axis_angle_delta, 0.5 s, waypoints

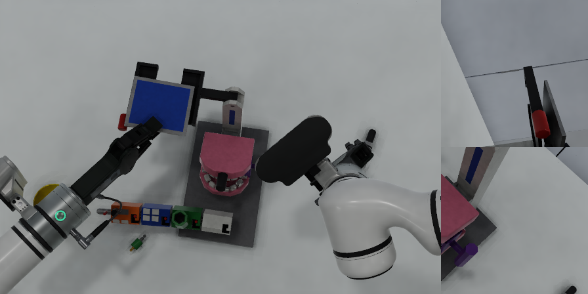R 397 -147 117, 52 -11 -85, 52 -75 41, 29. L 412 113 181, 74 -67 -6, -1 -9 100, 3. Camera 91 13 1029, 33 1 -94, 3 -100 0

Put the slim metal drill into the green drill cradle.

right position: 0.7 -4.8 -5.4; rotation: -0.64 0.07 0.76 14.9; gripper: 3.0
left position: 0.0 -0.2 0.2; rotation: -0.11 -0.76 -0.64 0.4; gripper: 0.0
